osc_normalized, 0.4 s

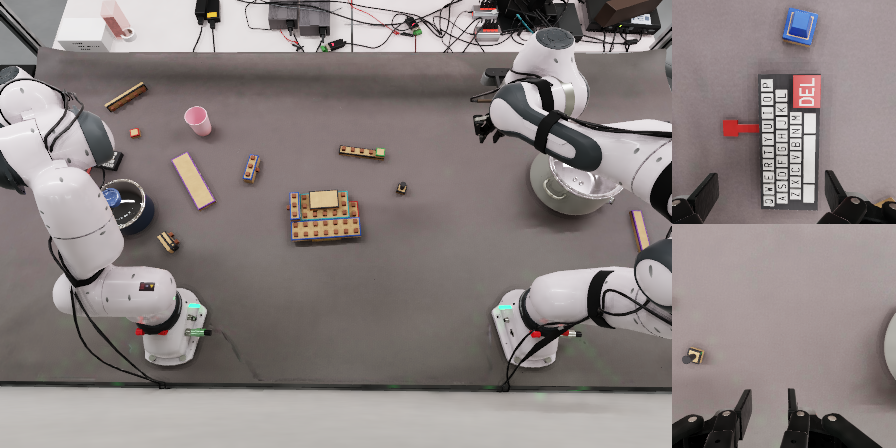R 435 -379 284, 0 0 -100, -1 -100 0, 34. L 514 873 78, -4 1 -100, 98 -18 -4, 89. Camera -154 26 1214, 34 1 -94, 1 -100 -1

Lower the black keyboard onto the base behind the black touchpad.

[0.000, 0.000, 0.000, 0.000, 0.000, 0.000, 0.24, 0.002, 0.037, -0.054, -0.009, -0.025, -0.002, -1.00]
